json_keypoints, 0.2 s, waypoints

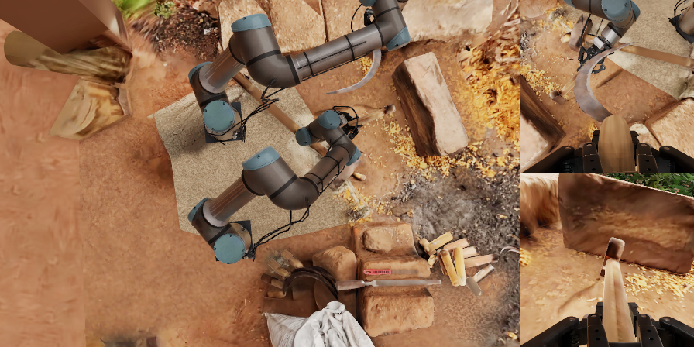R 571 206 56, 83 17 -54, 33 -92 22, 34. L 586 489 387, -15 -31 -94, -88 48 -1, 38. Camera 137 36 2050, 0 -1 -100, 100 -8 0
{"right": {"points": [471.6, 185.6, 120.1, 561.9, 230.4, 49.8, 579.7, 181.3, 61.8]}, "left": {"points": [604.3, 525.4, 499.3, 560.4, 502.4, 386.3, 611.1, 474.6, 387.0]}}

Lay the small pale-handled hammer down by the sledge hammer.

{"right": {"points": [442.7, 164.4, 180.0, 538.2, 194.2, 113.0, 545.0, 176.0, 117.5]}, "left": {"points": [604.2, 525.4, 499.4, 577.0, 493.3, 386.5, 594.5, 483.7, 386.8]}}
